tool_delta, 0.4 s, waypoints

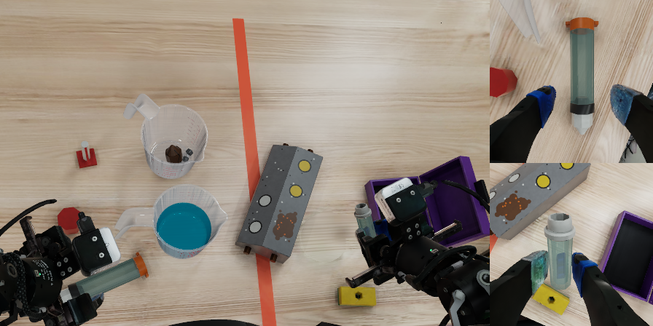R 306 747 235, -25 79 56, 88 -6 47, 19. L -54 805 168, 47 85 25, 45 1 -89, 48. Camera 865, 17 91 39, 98 -18 0

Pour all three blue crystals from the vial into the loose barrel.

R500500500500500500481 L502500501499500501499
